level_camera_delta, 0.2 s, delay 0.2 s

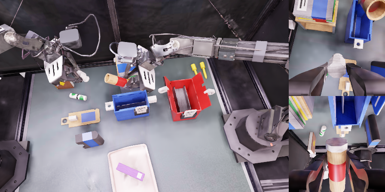R -65 534 310, -71 70 -10, 13 -1 -99, 29. L -218 517 329, 42 91 8, 31 -6 -95, 28. Camera 732, 0 90 44, 100 0 0

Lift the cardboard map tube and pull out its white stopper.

R499500499500500500489 L483534526494491520489
